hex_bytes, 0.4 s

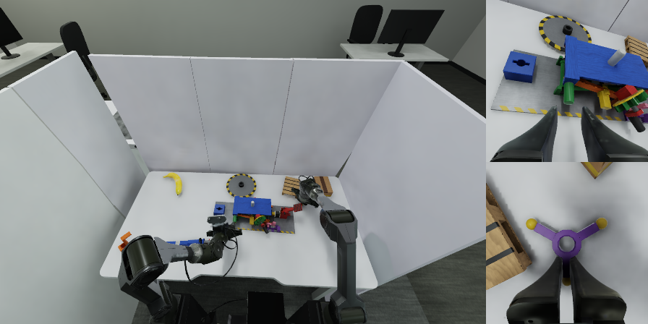R 327 931 569, 17 97 19, 73 0 -69, 8. L -59 835 394, 24 62 75, 96 -28 -7, 26. Camera 944, 0 73 68, 100 0 0

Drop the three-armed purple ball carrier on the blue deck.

83C773608831819788FFF800800800800800800BE2
